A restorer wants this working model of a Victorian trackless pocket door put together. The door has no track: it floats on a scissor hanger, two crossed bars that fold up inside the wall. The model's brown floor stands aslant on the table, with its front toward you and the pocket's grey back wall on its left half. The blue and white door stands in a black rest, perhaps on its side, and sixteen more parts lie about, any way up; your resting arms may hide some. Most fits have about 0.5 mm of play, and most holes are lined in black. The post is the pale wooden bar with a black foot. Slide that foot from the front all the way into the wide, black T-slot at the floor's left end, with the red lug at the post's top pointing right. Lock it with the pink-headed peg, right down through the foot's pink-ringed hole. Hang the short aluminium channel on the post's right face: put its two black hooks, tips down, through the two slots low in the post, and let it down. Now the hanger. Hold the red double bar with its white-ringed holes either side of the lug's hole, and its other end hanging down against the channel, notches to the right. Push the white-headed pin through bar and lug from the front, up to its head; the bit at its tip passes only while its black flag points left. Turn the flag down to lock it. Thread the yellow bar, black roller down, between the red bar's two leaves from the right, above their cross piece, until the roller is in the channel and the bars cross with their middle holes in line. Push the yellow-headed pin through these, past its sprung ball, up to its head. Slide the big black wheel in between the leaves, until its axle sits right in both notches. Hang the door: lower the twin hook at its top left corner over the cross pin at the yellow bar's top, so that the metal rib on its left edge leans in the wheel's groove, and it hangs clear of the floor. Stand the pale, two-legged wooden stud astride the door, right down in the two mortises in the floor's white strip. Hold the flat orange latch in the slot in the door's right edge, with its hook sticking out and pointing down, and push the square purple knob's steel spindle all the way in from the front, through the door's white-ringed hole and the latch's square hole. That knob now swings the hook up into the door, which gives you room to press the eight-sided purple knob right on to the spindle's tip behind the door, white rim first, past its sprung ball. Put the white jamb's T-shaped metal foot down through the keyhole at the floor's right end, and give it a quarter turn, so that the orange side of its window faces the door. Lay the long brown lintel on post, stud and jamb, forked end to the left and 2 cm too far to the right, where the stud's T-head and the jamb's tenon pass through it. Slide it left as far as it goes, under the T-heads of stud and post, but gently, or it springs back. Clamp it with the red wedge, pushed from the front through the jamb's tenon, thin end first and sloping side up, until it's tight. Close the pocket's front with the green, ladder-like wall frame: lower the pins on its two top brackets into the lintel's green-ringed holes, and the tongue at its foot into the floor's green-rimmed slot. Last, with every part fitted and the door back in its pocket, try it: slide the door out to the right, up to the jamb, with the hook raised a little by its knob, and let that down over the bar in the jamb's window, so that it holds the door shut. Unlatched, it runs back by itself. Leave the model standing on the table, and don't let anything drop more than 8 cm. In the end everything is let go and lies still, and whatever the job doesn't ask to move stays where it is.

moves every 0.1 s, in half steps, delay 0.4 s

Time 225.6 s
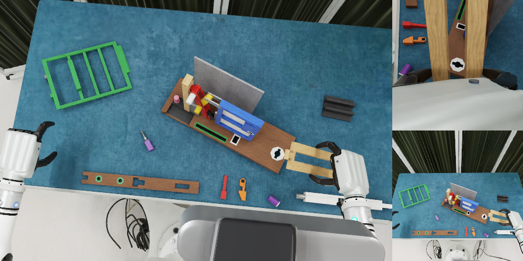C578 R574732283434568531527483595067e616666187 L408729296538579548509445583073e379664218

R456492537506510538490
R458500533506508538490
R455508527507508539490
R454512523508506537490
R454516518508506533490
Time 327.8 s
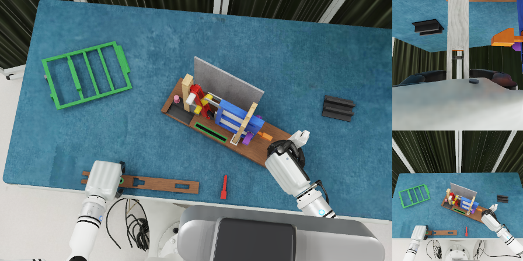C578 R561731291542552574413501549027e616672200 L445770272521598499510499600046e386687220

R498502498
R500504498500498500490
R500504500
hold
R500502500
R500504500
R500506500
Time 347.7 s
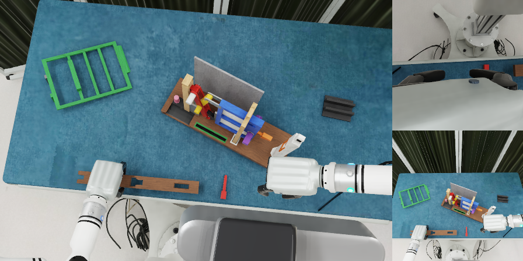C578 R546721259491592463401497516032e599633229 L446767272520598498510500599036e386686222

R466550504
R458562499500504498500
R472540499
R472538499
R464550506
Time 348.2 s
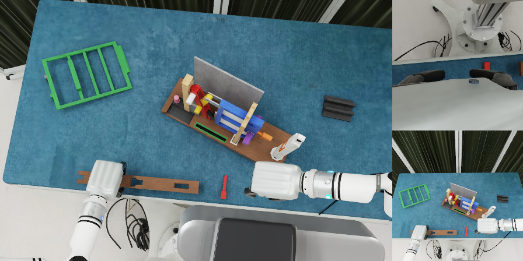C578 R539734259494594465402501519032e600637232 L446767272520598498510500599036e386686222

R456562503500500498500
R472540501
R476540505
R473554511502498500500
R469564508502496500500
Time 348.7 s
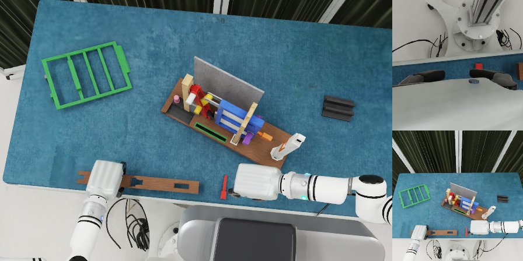C578 R530747259495594466402502520032e599648237 L446767272520598498510500599036e386686222

R476542503
R484536504502498502500
R489534507
R489534505502496502500
R490526503
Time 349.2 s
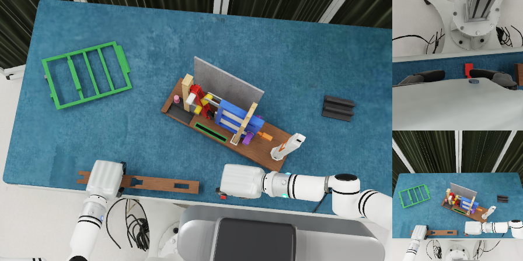C578 R524759261496594466402502518032e597659241 L446767272520598498510500599036e386686222

R492522503
R494518503502498500500
R494516503
R496514500
R496514502502498500500
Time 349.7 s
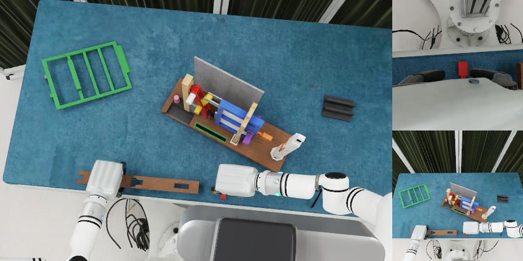C578 R521766262495595468401500517032e594667243 L446767272520598498510500599036e386686222

R496514502
R496510500
R498504498
hold
hold
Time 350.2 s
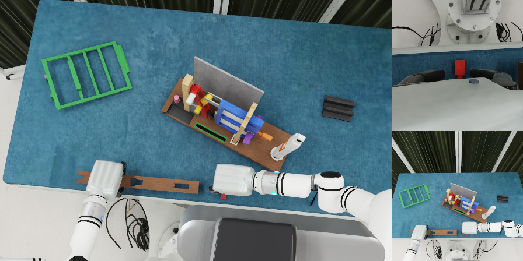C578 R520769263496595469401500515032e593670244 L446767272520598498510500599036e386686222

hold
R502512496
R501520494
R499524492500498500500
R497514494
R499512494
R500512496
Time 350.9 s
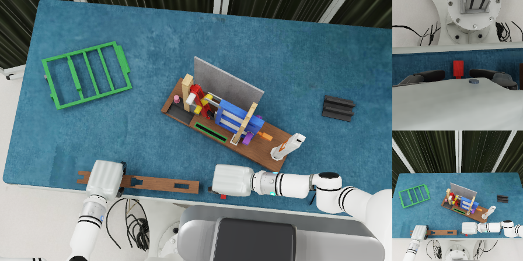C578 R520772262496595469401501515032e592672244 L446767272520598498510500599036e386686222

R500516496
R500512496
R500508496500500500490
R500506498500500500490
R500506500500500500492
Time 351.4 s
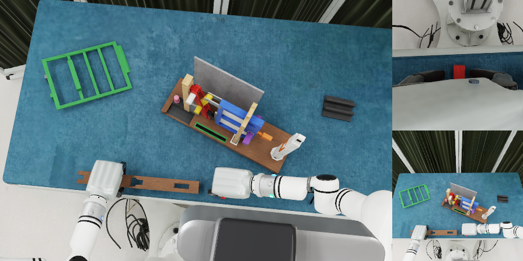C578 R520775261496595470401500514032e592676243 L446767272520598498510500599036e386686222

R500504500
R500502498500500500484
R500500500500500500486
R500500500500500500493
R500500500500500500493
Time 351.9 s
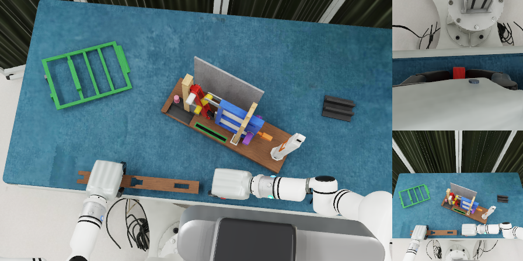C578 R520777261496595469401500514019e591677243 L446767272520598498510500599036e386686222

R500500500500500500493
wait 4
R500484500
R500470500
R500460504
R503462506
R503476506
R503492506
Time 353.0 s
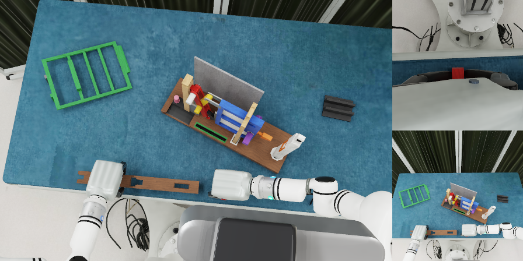C578 R520774260496595469401500514014e592676243 L446767272520598498510500599036e386686222

hold
hold
hold
R525460511494514503493 L510466531505504491490
R550424518488528503493 L517430562510508485490
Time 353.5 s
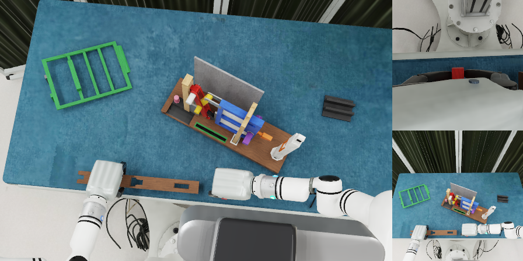C578 R520770260496595469401500514014e595668242 L446767272520598498510500599036e386684223

R568406526486534504493 L522410584514510486490
R567406524487534506493 L523414580512510486490
R567406522487534506493 L530416581512510486490
R567406522486536504493 L530418583511510491490
R542444515492520501493 L534432570507510493490
R517482506500506500493 L533446557504510496490
L532454551502510496490
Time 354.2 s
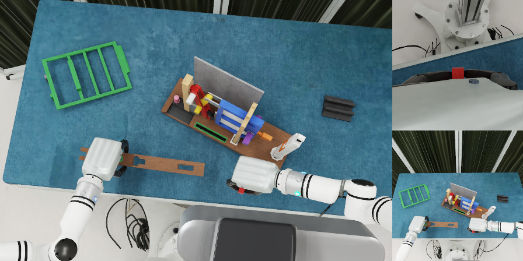C578 R533748265481590460409499541014e601654236 L451748289533594505516489598036e385671232

L520466536502506498490
L529464525500508500490
L541458521498510498490
L554444528500512498490
L536464516500508500490
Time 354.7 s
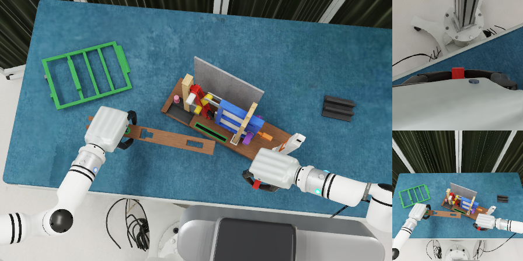C578 R539741266477588459413500549014e603645231 L458734304538592506523484596036e388658241

L539462507500508498490
L547458505496510498490
L559444507498514498490
L541462503500510498490
L540464501500508498490
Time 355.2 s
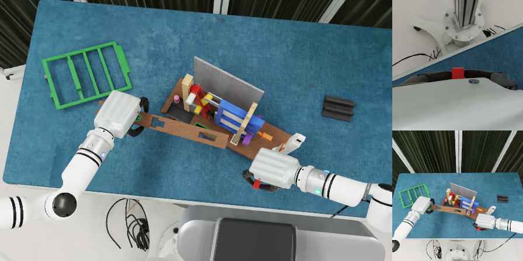C578 R539741266477588459413500549014e603645231 L467726307539592501529486595036e393648247

L548458500498508498490
L563446501500512498490
L542462499500508498490
L542464499500508500490
L550460500500508500490
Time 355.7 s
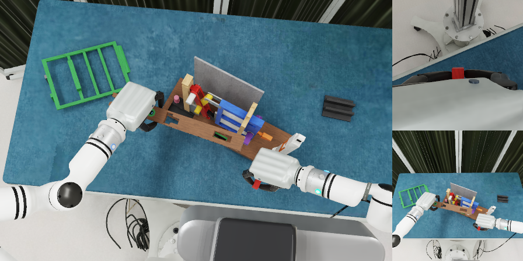C578 R539741266477588459413500549014e603645231 L479715308540592497537487592036e399639250

L562452499502512500490
L542468499500508500490
L546470501500506500490
L557468503500506502490
L569462502500508504490
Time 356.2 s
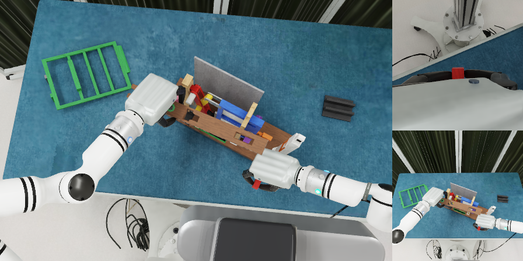C578 R539741266477588459413500549014e603645231 L491705308539592493544487589036e407629253

L546474499500506502490
L551486502501504506490
L561496509499502510490
L577492505499502510490
L554498500499502508490
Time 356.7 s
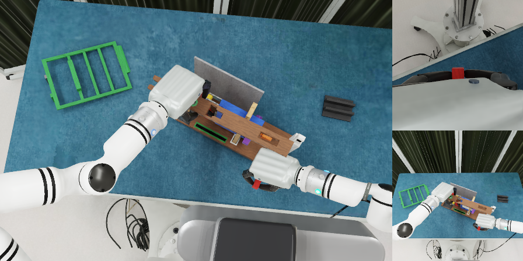C578 R539741266477588459413500549014e603645231 L504697308538592492549488586036e419622255

L542510499499500508490
L535520504499498510490
L534520502499498510490
L526514501499498508490
L520512502499498506490
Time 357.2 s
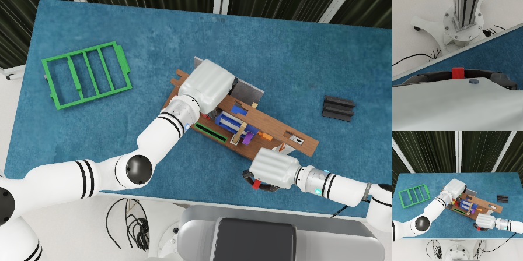C578 R539741266477588459413500549014e603645231 L517697310529595492551492586036e434618257

L518510502499498506490
L516508500
L516508500498498504490
L514508500
L516508500500500504490
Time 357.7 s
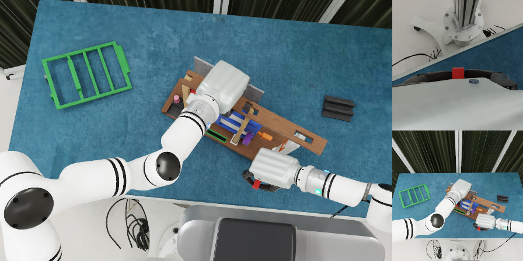C578 R539741266477588459413500549014e603645231 L523701311522597492550496587036e445618257

L510506501
L504502502
hold
hold
hold
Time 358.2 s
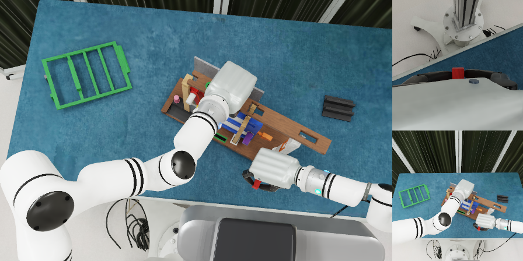C578 R539741266477588459413500549014e603645231 L526703311519598491549498587036e450618257

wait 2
L500506498
L498510496
L498508496
hold
L502504498
L502508498
L502512498
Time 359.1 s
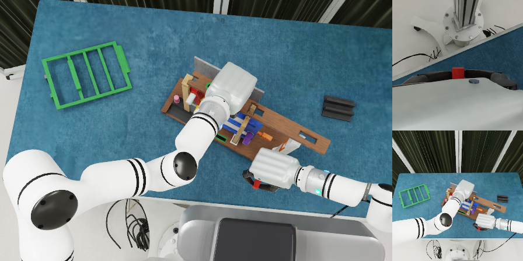C578 R539741266477588459413500549014e603645231 L525704311519598492549498587036e451619257

L502512498
L502512498
L500512500
L500508498
hold
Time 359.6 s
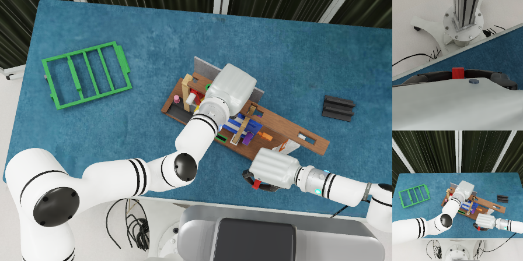C578 R539741266477588459413500549014e603645231 L526706311519598492549498587036e451620258

hold
hold
L502504500
L502510500
L502512500
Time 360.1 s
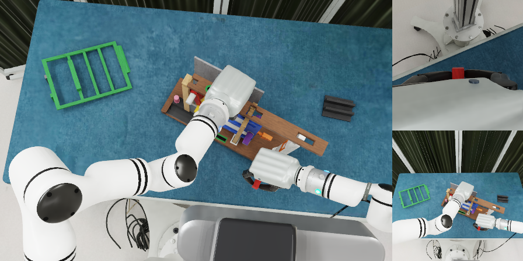C578 R539741266477588459413500549014e603645231 L526708311519598492549498587036e451621259

L502510500
L500510500
L500510500
L500508500
hold
hold
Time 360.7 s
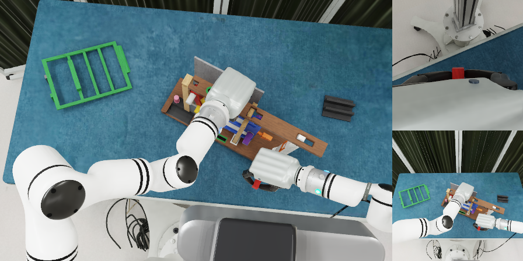C578 R539741266477588459413500549014e603645231 L526710311519598492549498587036e452623260

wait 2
L500502502
L500506502
L500510500
L500510500
L498510500
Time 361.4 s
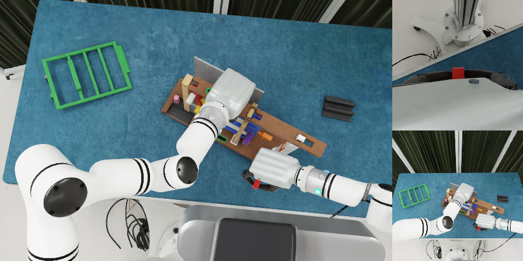C578 R539741266477588459413500549014e603645231 L526711311519598492549498587036e452624261

L498510502
L500506502
hold
hold
hold
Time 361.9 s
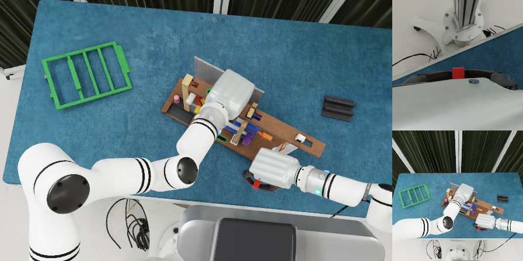C578 R539741266477588459413500549014e603645231 L526714311519598492549498587036e452625261

hold
L496500500
L494502501
L490502501
L490502503
L490500503
L490500503
L492500503
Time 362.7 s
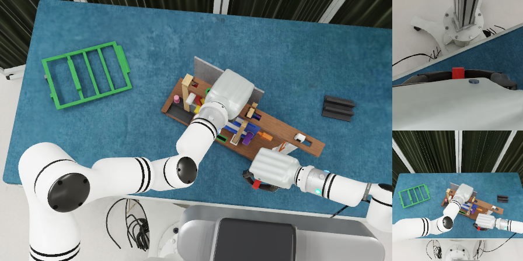C578 R539741266477588459413500549014e603645231 L525714311519598492549498587036e452626262

L494502503
L496502502
L496502500
L496502500
L496502500
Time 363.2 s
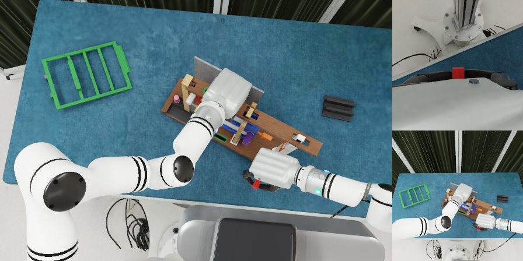C578 R539741266477588459413500549014e603645231 L524714312519598492549498587036e451626262

L496502500
L496502500
L496502502
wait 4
L494500501
L492500503
L491500505
L491500505
L493500505
L494500503
L494500503
L494500503
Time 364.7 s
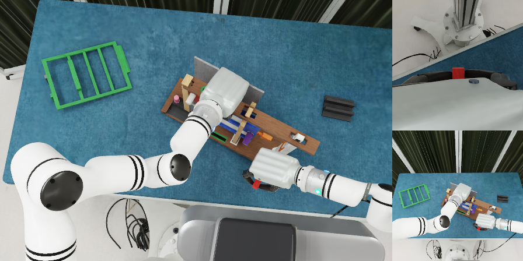C578 R539741266477588459413500549014e603645231 L522714313519598492549498587036e449626262

hold
hold
hold
hold
L498500500
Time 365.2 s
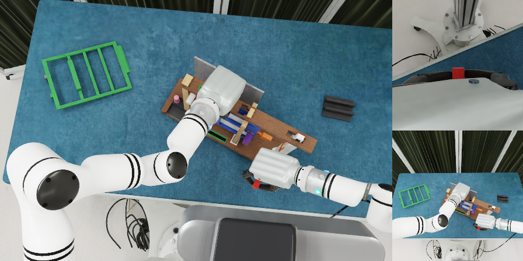C578 R539741266477588459413500549014e603645231 L521714313519598492549498587036e448626262

L496500500
hold
L496500502
hold
hold
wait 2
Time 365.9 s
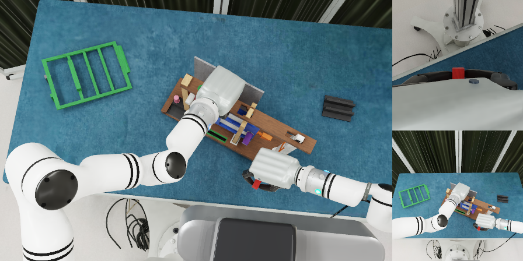C578 R539741266477588459413500549014e604643229 L521714313519598491550498587036e448626262

R513454494508504499493
R529410487516506500493
R538386498520506498493
R539388507521506493493
R538398534519500490493
R541408558512496486493
R529448545509496489493
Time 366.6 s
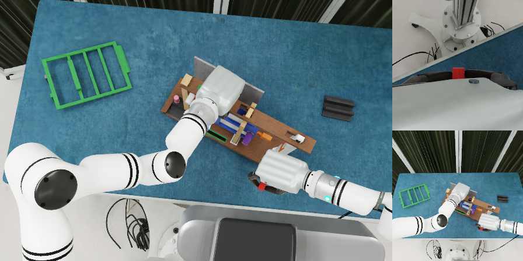C578 R543727265476592467414496551014e603634223 L521714313519598491550498587036e448626262

R512484515505496495493
R502502496
hold
hold
hold
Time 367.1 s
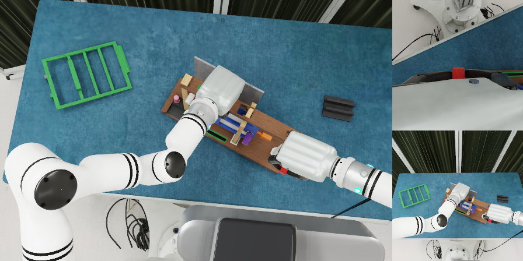C578 R550710272483596476413497550014e599621215 L521714313519598492550498587036e448626262

R503502506
R505502511
R508502515
R508502513
R505502511
R503502510
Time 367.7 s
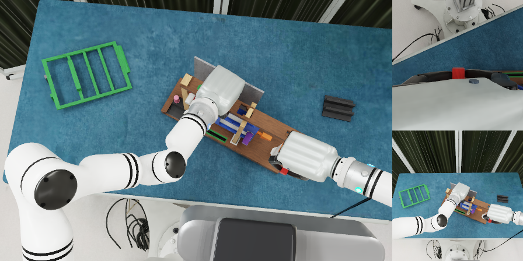C578 R551710274483596476413497550014e599621216 L521714313519598491550498587036e448626262

R503502510
R505500509
R505500509
R503500510
R500502504
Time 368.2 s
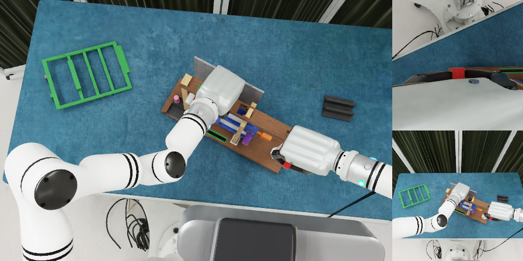C578 R552711277483596476413497550014e599623218 L521714313519598492550498587036e448626262

hold
hold
hold
R502500504
R505500509
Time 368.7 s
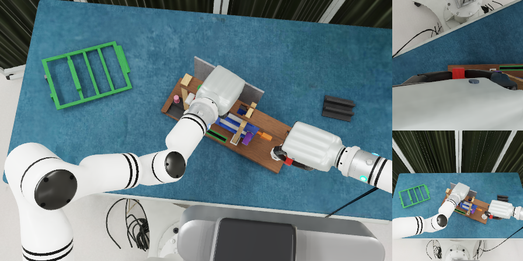C578 R553711278483596476413497550014e599624219 L521714313519598491550498587036e448626262

R506500513
R505502511
R505502511
R505500511
R505500511
R505500511
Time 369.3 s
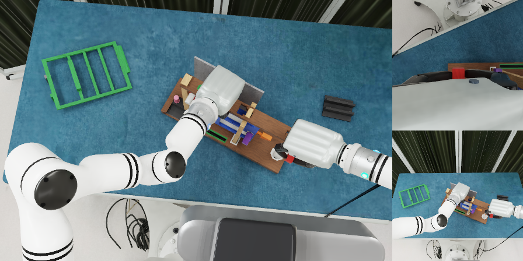C578 R554711280483596476413497550014e599625220 L521714313519598491549498587036e448626262

R505500511
R503498508
R503498508
R503498508
R503498510
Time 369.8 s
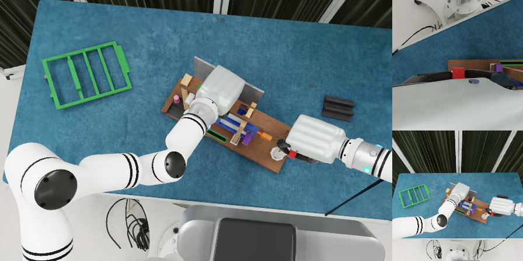C578 R556711283483596476413497550014e599626222 L521714313519598491549498587036e448626262

R503498510
R503498508
R503498508
R503498508
R503498506
